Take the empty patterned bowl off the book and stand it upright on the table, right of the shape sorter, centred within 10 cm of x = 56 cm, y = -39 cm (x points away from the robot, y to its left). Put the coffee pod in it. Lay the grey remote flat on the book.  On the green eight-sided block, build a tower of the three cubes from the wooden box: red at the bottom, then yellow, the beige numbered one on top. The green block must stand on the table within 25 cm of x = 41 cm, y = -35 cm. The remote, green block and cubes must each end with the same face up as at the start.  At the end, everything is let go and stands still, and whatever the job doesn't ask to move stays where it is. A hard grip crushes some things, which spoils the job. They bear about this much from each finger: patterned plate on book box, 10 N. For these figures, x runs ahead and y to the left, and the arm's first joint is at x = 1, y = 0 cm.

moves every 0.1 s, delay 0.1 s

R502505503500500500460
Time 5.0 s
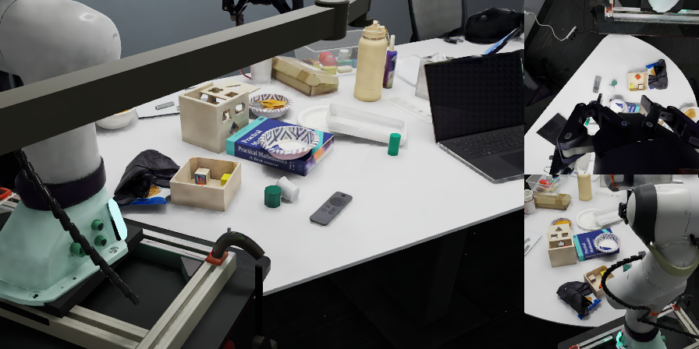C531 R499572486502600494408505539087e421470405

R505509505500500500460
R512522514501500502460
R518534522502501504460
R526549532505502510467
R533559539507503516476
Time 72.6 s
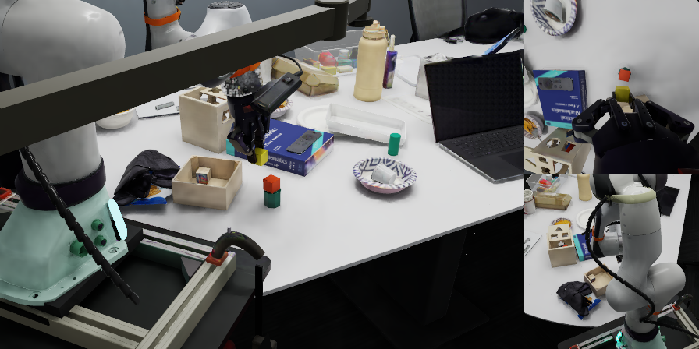C531 R499643503518598509442518421032e449485460

R518501486500511502490
R507506494500507502490
R500510500500504502490
R496512505500503502490
R497512507
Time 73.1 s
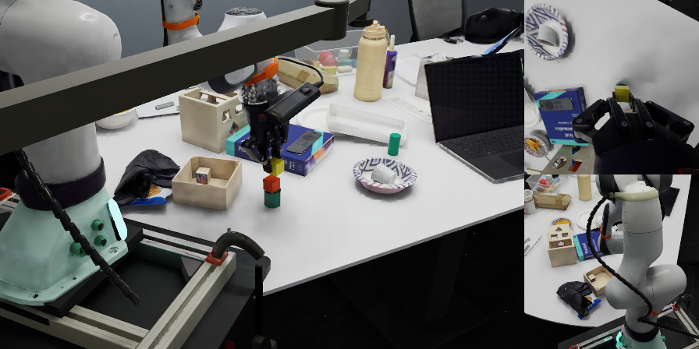C531 R504646498517598507436516425032e453487460

R498510507
R499508507502503500490
R500504506502503500490
R500500506502503500490
R500497506502503500490
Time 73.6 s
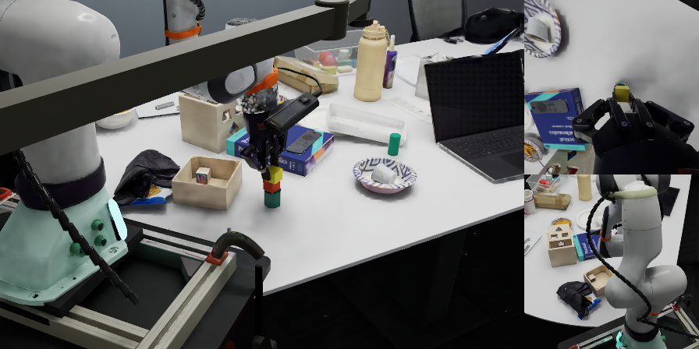C531 R504650498517598507436516425032e456490462

R499496506
R499496505
R499496505
R499497503
R499497502
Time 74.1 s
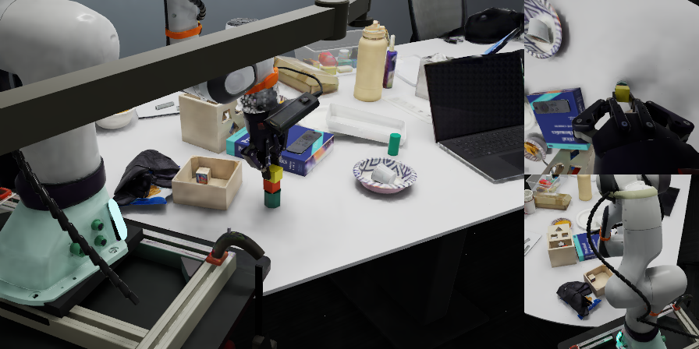C531 R504650500517598508435517426031e456490462

R499497500
R499498500
R499498500
R499498500
R499498500
R499498500
R499498500
R499498500
R499498499
R498499499
R498499499
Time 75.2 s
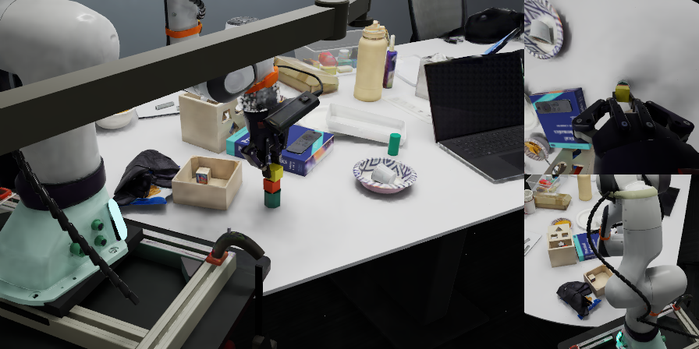C531 R504649500517598508434518427031e456490462

R498500498
R498500498
R498500498
R499500498
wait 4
R500500499499500500526
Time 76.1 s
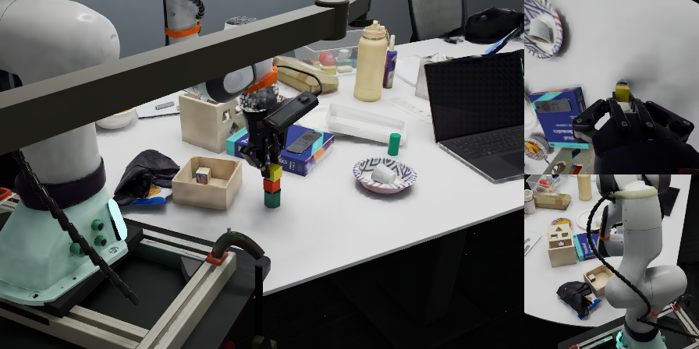C531 R504649500517598508435517426031e456489462

R500501499499500500526
R499494498499500500526
R498487498500500500518
R497474498500500501509
R496463498
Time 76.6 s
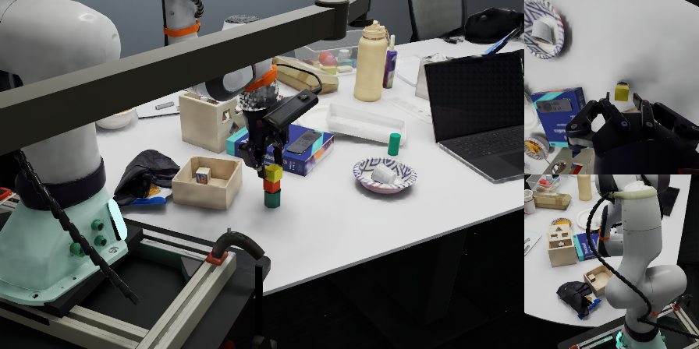C531 R504647500518598508435518426057e453487460

R486463504499504503489
R475466509499508505489
R459478516499518511491
R450490520499527516500
R447500523500534519500
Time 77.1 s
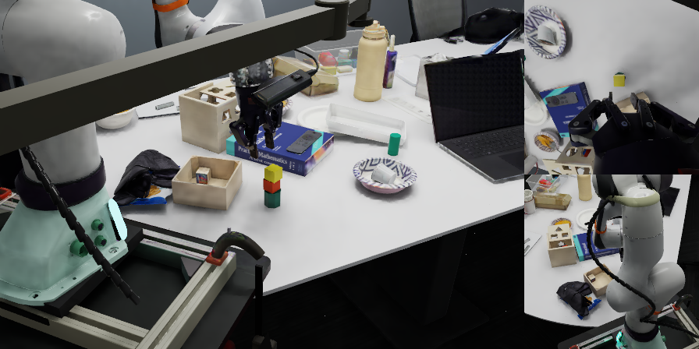C531 R494637504511599505423511437046e445481455

R449507527501538521500
R451512531504540521500
R453516532506542521500
R458521531508541520500
R461526529508539519500
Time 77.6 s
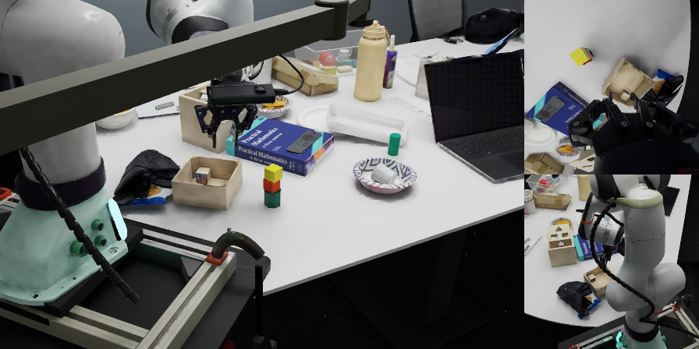C531 R473638512489599512402491483046e443480455

R469530527507530514500
R476533526506522510500
R487532521504513505500
R495530517503507502500
R503524513502502500500
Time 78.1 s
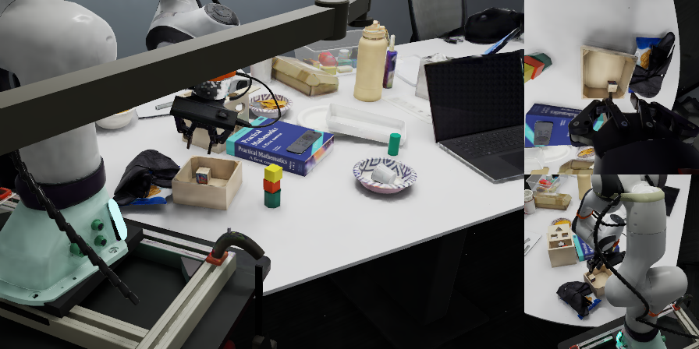C531 R461645518480595523404477513046e448484459

R506518511
R508513510
R508509509
R507508508
R506508507
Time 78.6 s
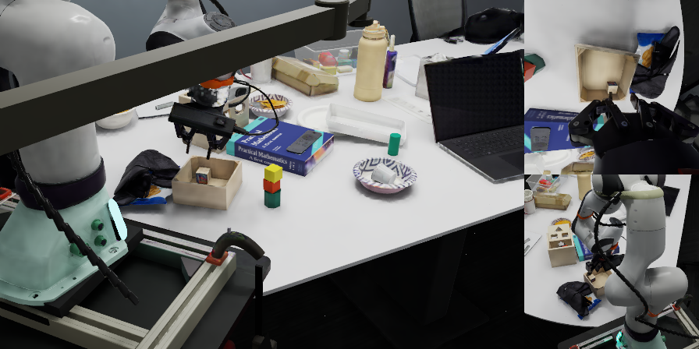C531 R461648519480595524404477513046e451488462

R505508506
R504507504
R502505502
R501502501
hold
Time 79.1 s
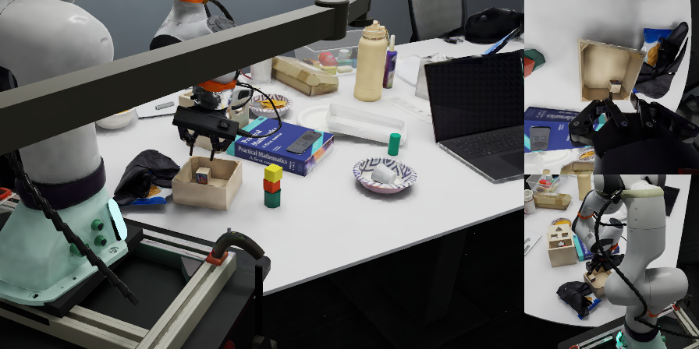C531 R463650521481595525403477512046e454489463

R499498500
R499497499
R499497499
R500497499
R500497499
R500497499
R500497499
R500497499
R500497499
R499498498
R499498498
R498499497
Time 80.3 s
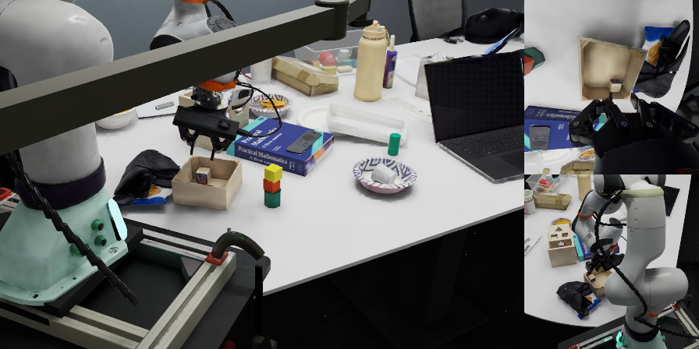C531 R463650521481595525403478512046e454490463

R498500497
R498500497
hold
hold
hold
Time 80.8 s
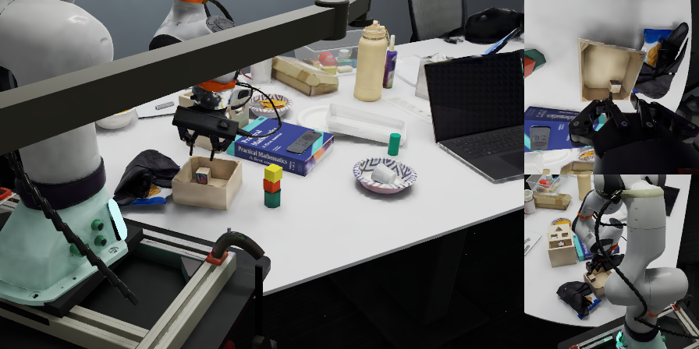C531 R463650520481595525403478512046e454489463

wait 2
R500503503500502501500
R501505504500504502500
R501510504500505502500
R501515504500505502500
R501520505501503502500
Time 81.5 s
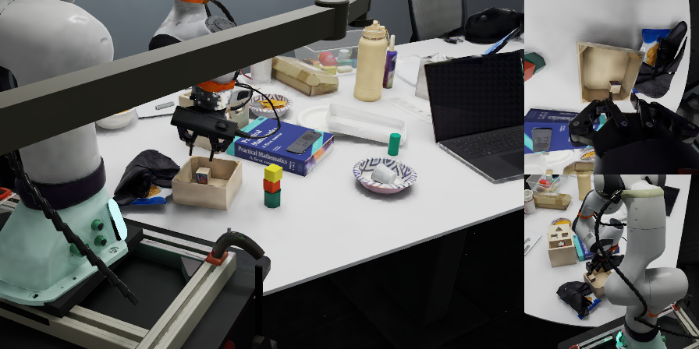C531 R462650520481595525404477516046e454490463

R502524506
R503527507
R505528507
R506528507
R506528507
